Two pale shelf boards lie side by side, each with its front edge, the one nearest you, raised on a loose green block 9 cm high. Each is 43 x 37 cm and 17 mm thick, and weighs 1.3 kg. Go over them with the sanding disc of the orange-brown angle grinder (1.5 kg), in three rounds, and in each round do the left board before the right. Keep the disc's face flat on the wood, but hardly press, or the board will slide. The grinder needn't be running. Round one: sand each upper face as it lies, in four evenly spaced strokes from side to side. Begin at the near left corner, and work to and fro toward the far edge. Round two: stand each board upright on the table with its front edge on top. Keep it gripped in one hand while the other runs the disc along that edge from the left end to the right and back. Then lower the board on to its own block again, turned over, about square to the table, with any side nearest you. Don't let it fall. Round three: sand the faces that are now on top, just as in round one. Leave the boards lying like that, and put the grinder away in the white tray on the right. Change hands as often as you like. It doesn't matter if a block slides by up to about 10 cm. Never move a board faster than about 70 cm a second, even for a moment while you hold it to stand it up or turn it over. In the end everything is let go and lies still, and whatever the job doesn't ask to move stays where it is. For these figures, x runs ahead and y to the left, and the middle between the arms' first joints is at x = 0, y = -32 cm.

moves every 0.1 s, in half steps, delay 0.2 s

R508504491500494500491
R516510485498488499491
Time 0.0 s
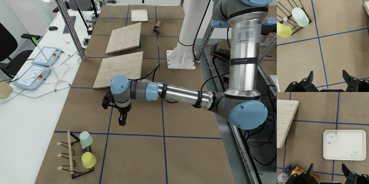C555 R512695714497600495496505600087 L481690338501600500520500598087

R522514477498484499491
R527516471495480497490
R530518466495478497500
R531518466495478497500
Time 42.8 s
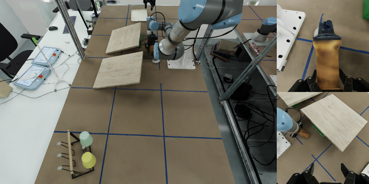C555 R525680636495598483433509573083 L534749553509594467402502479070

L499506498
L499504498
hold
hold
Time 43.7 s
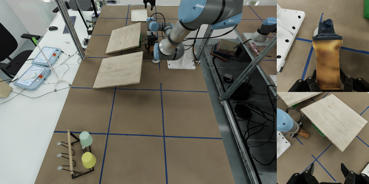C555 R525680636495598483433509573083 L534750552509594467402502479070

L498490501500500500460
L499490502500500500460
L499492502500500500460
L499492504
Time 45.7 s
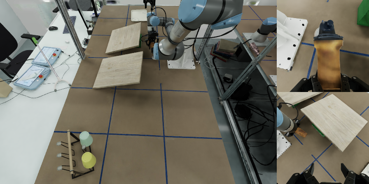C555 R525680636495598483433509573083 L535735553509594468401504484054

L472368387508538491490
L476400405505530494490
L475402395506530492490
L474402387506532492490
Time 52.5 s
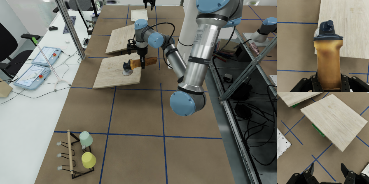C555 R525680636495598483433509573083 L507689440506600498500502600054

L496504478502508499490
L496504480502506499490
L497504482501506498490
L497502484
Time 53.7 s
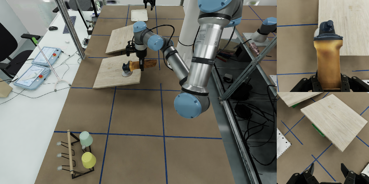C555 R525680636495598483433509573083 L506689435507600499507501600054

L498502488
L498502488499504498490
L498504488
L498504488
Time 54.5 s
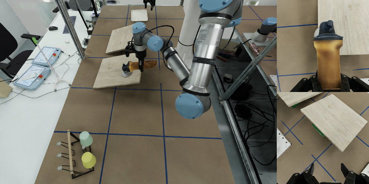C555 R525680636495598483433509573083 L506689434507600499510500599054

L499502496
hold
hold
hold
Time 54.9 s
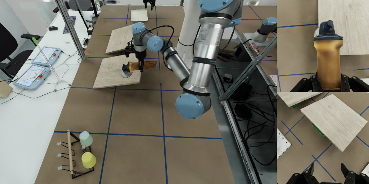C555 R525680636495598483433509573083 L506689433508600499510500600054

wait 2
L511508501500500494490
L519516501500500487490
L523518499500500485490
L529524500500500479490
L533526498499500477490
L535530500499500475490
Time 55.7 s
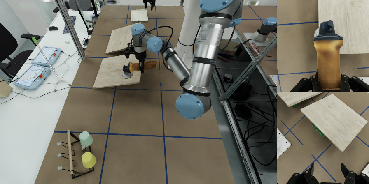C555 R525680636495598483433509573083 L507691433512599499509500600054

L537532499499500475490
L535532500498500478490
L534532500499500484490
L532532501499500490490
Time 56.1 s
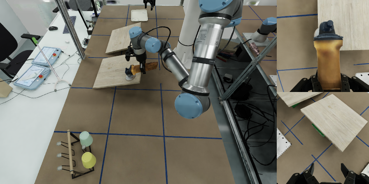C555 R525680636495598483433509573083 L512694432522598499509499600054

L527530500500500494490
L525530499
L523526499
L523524499
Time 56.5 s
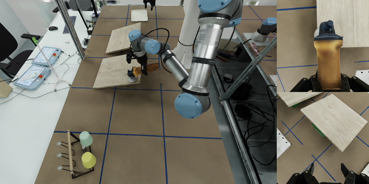C555 R525680636495598483433509573083 L515698432526597498509499600054

L520522498
L520522498
L516516512
L513512523
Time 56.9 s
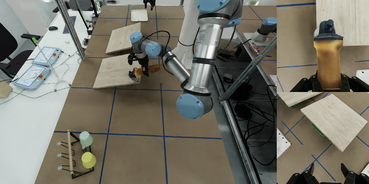C555 R525680636495598483433509573083 L517701432526596499509499600054

L510508534
L509504543
L508502548
L507502550
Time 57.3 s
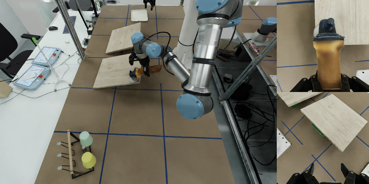C555 R525680636495598483433509573083 L518702435526596499509499600054

L507500552
L507500552
L507500544
L507500544
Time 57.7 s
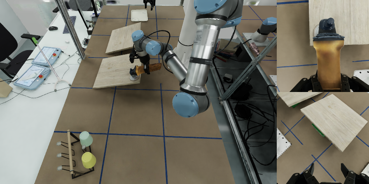C555 R525680636495598483433509573083 L519702441526596499509499600054

L507500544
L507502546
L506502548
L507502550
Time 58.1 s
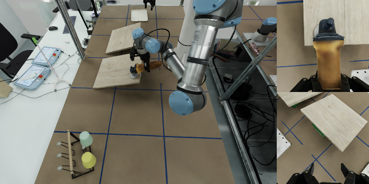C555 R525680636495598483433509573083 L520702446526596499509499600054

L507500550
L507500552
L507500552
L507500544
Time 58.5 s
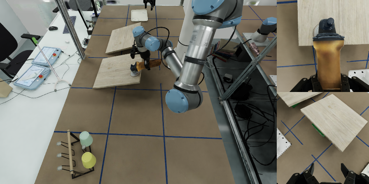C555 R525680636495598483433509573083 L520702451526596499509499600054

L507500544
L507500544
L506500546
L506500548
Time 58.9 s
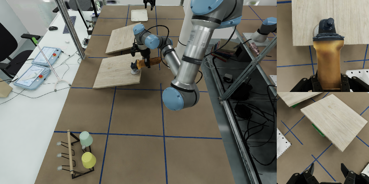C555 R525680636495598483433509573083 L521702457526596499509499600054

L507500550
L507500550
L507500552
L507502552
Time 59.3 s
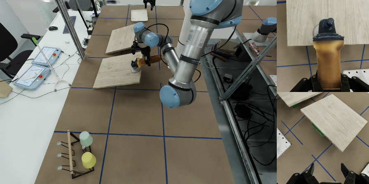C555 R525680636495598483433509573083 L521702462526596499509499600054

L507502544
L507502544499500498490
L507500544
L507500546
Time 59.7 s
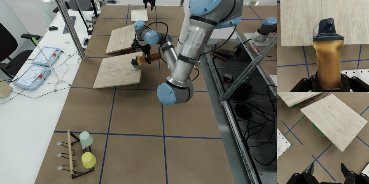C555 R525680636495598483433509573083 L522702468527596499509499600055

L509500550
L507500552
L507500552
L507500552
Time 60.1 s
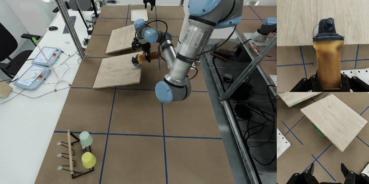C555 R525680636495598483433509573083 L522702473527596499509499600055

L507500552
L507500544
L507500544
L507500544
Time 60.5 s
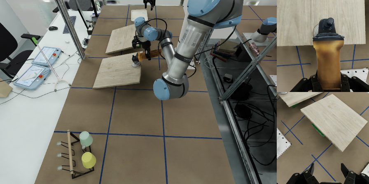C555 R525680636495598483433509573083 L523702479527596498509499600055

L508500548
L509500550
L509500552
L509500552
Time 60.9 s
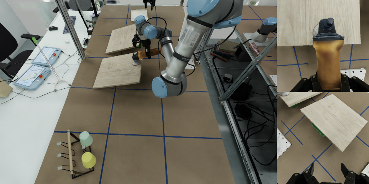C555 R525680636495598483433509573083 L523702484527596498509499600055

L507500552
L507500552
L507500544
L507500546
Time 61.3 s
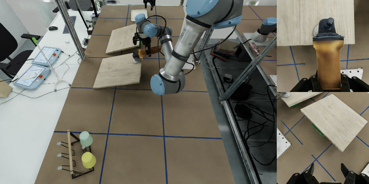C555 R525680636495598483433509573083 L524702490527596498509499600055

L507500546
L508500548
L509500550
L509498552
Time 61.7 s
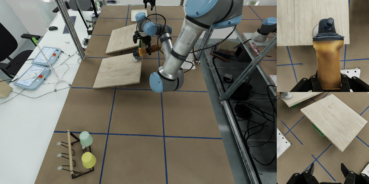C555 R525680636495598483433509573083 L524702495527596498509499600055

L509498552
L510498553
L510500553
L507500546499502498490
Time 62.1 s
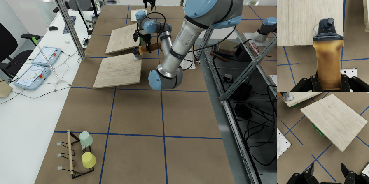C555 R525680636495598483433509573083 L525702501527596498509499600055

L496504535
L482506524
L471508515
L462510511
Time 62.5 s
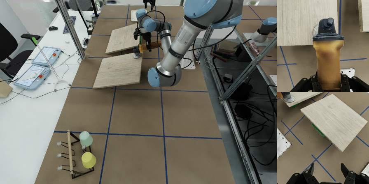C555 R525680636495598483433509573083 L525702506528596498509499600055

L455510509
L454512507
L461510508
L460510506
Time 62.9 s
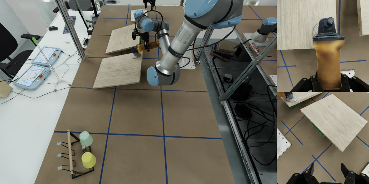C555 R525680636495598483433509573083 L520704507528596498510499600055

L460510506
L458510506
L456510507
L454510507
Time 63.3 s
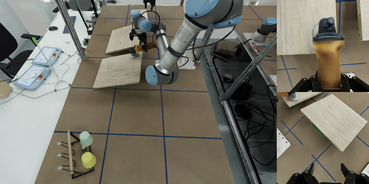C555 R525680636495598483433509573083 L516705507528596498510500600055

L452510508
L461508508
L461508508
L461508508
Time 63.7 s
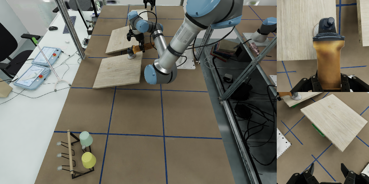C555 R525680636495598483433509573083 L510707507528596498510500600055

L456510507
L454510507
L452510508
L452510508
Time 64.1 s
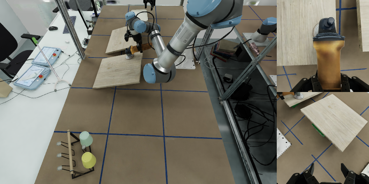C555 R525680636495598483433509573083 L505708508528596498510500600055

L461508508
L471506494
L480502481
L488500468
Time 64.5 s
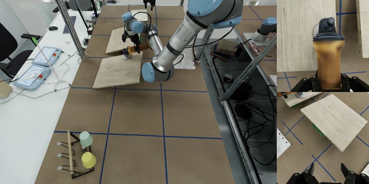C555 R525680636495598483433509573083 L500709508528596498510500600055

L492500459
L494500454
L496500451
L496500451
